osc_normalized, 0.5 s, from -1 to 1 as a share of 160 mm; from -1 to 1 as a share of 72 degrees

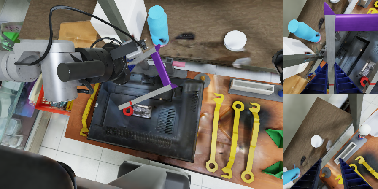R 458 -430 245, 58 -11 -81, -68 -62 -40, 44. L 409 15 289, 46 -30 -83, -83 -49 -28, 16. Camera 179 -173 854, 22 23 -95, 18 -96 -20

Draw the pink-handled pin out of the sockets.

[0.020, 0.331, -0.103, 0.105, 0.063, -0.076, 0.14, 0.098, 0.001, 0.102, -0.087, -0.075, 0.082, 1.00]
